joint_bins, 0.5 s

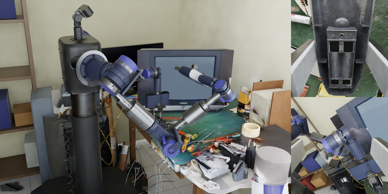R joints 130 -71 -62 -88 103 110 -15, 440 -241 438, -11 99 -2, 85 8 -52, 70. L joints 36 101 -36 -72 -40 109 11, 410 7 66, 0 0 -100, -100 -2 0, 46. Camera -344 -1654 876, 35 87 -34, 93 -38 0

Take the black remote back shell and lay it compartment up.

128 128 128 128 128 128 128 197 131 129 122 121 123 117 126 115
